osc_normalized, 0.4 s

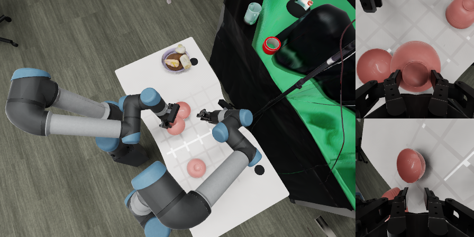R 486 93 171, -37 52 -77, 40 -66 -64, 27. L 334 161 180, 18 -26 -95, -81 -59 1, 50. Camera 208 -111 1267, 14 23 -96, 84 -54 -1

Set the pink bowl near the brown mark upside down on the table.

[-0.065, 0.226, -0.289, -0.427, -0.277, -0.028, 0.36, -0.034, 0.020, -0.368, 0.103, 0.072, -0.007, 0.77]
